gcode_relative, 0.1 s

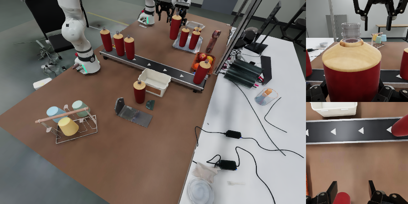R 454 -130 368, 1 -4 -100, -100 -3 -1, 60. L 509 8 293, 6 -97 -25, -100 -6 -1, 78. Camera 835 -1113 772, -22 55 -81, 89 45 6

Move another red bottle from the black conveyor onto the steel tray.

T1 G91 G1 X-8.7 Y-6.5 Z-2.7
T2 G91 G1 X4.9 Y12.4 Z4.5 A0.1 B0.0 C0.2 S37.8
